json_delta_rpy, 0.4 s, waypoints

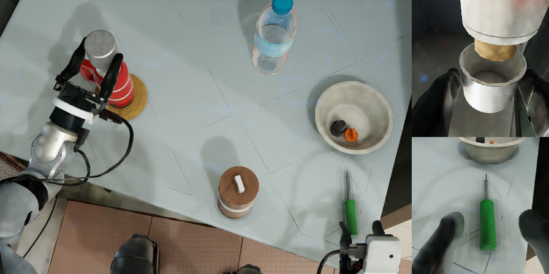R 242 -263 52, 90 12 -41, 13 -99 0, 43. L 431 186 189, 90 -31 30, 33 95 0, 48. Camera 87 -28 937, 30 4 -95, 15 -99 0

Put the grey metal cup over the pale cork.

{"right": {"position": {"x": -0.1, "y": 0.0, "z": -0.1}, "grip": 0.63}, "left": {"position": {"x": -0.2, "y": 0.2, "z": -13.9}, "rotation": {"roll": 0.5, "pitch": 2.6, "yaw": -0.1}, "grip": 0.49}}
